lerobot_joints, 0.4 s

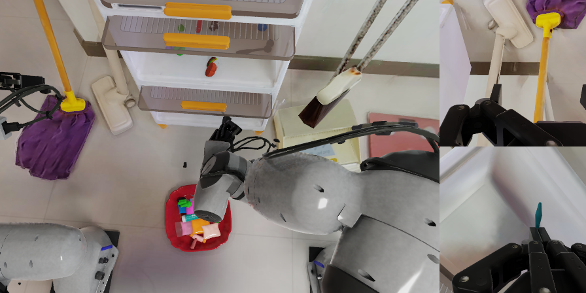R joints 83 17 -22 -139 -100 126 105, 415 -17 128, 92 -8 -39, -23 68 -69, 5. L joints 3 -64 7 -160 4 126 5, 350 440 404, 50 1 -86, -1 100 1, 89. Camera 30 -22 969, 33 2 -94, 7 -100 0
{"right_j1.pos": 82.6, "right_j2.pos": 16.8, "right_j3.pos": -22.2, "right_j4.pos": -139.5, "right_j5.pos": -99.9, "right_j6.pos": 126.1, "right_j7.pos": 104.9, "right_grip.pos": 5, "left_j1.pos": 3.0, "left_j2.pos": -63.6, "left_j3.pos": 7.4, "left_j4.pos": -159.8, "left_j5.pos": 4.2, "left_j6.pos": 126.4, "left_j7.pos": 5.0, "left_grip.pos": 100}

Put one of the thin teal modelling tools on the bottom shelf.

{"right_j1.pos": 78.7, "right_j2.pos": 22.0, "right_j3.pos": -24.3, "right_j4.pos": -134.4, "right_j5.pos": -104.4, "right_j6.pos": 129.5, "right_j7.pos": 107.2, "right_grip.pos": 0, "left_j1.pos": 3.0, "left_j2.pos": -63.6, "left_j3.pos": 7.4, "left_j4.pos": -159.8, "left_j5.pos": 4.2, "left_j6.pos": 126.4, "left_j7.pos": 5.0, "left_grip.pos": 100}
